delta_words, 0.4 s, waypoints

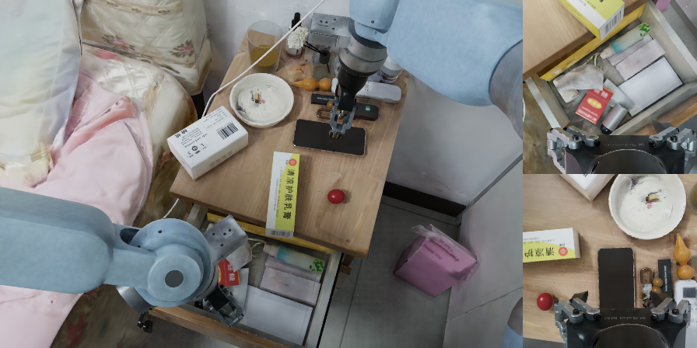R 150 725 487, -7 100 2, 18 -1 98, 93. L -62 791 182, 11 99 12, 61 3 -79, 102. Camera 791, 1 89 46, 100 -2 0

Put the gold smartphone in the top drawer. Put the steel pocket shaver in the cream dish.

R right 0 tipaway 0 close 1 L left 2 near 3 tipaway 5 cw 48 tipleft 6 open 1
